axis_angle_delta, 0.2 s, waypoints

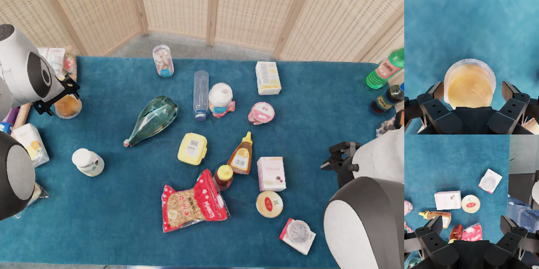R 332 -252 312, 1 2 -100, -100 1 -1, 85. L 630 468 32, -2 1 -100, -73 69 2, 85. Camera 228 1 829, 37 0 -93, 5 -100 2

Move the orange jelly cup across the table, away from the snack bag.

left position: 0.6 0.0 -1.2; rotation: -0.53 -0.84 -0.08 0.6
